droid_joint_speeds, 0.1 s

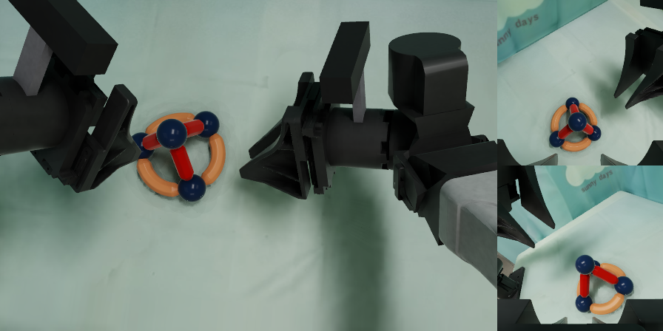R joints 16 86 38 4 -62 -11, 245 -8 99, 8 94 -32, 85 -23 -46, 29. L joints -9 63 55 -47 27 23, 239 130 164, 44 -53 -73, -68 -72 12, 50. Camera 85 -15 649, 28 3 -96, 9 -100 0

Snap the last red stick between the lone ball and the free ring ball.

[0.00, 0.00, 0.00, 0.00, -0.01, 0.00, 0.61, 0.02, 0.00, -0.01, 0.01, 0.01, 0.02, 0.33]
